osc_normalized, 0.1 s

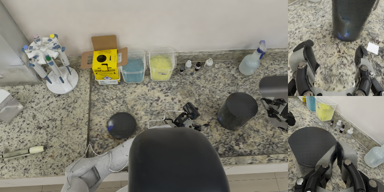R 441 -479 207, 69 72 -9, 71 -65 29, 0. L 411 -240 102, 44 -87 -24, -88 -47 8, 71. Camera 57 39 1093, 43 -3 -90, -5 -100 0

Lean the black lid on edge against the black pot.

[0.000, 0.146, 0.021, -0.104, -0.045, 0.063, 1.00, 0.006, 0.116, -0.004, 0.047, 0.047, 0.036, -0.16]
